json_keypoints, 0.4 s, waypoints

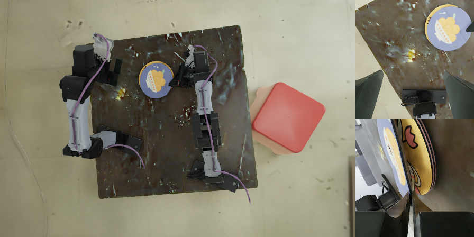R 318 82 40, -15 80 -59, 8 -58 -81, 3. L 270 274 310, 49 0 -87, -1 -100 0, 87. Camera 213 -184 1559, -2 12 -99, 33 -93 -12
{"right": {"points": [336.7, -13.3, 110.6, 317.5, 88.9, 49.6, 319.4, 75.6, 31.1]}, "left": {"points": [211.1, 274.1, 414.5, 269.8, 220.1, 310.1, 270.6, 327.1, 310.1]}}

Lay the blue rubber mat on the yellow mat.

{"right": {"points": [336.0, -13.5, 108.4, 317.0, 93.2, 53.7, 320.0, 71.3, 23.0]}, "left": {"points": [211.2, 274.1, 414.6, 270.0, 220.1, 310.3, 270.7, 327.1, 310.2]}}
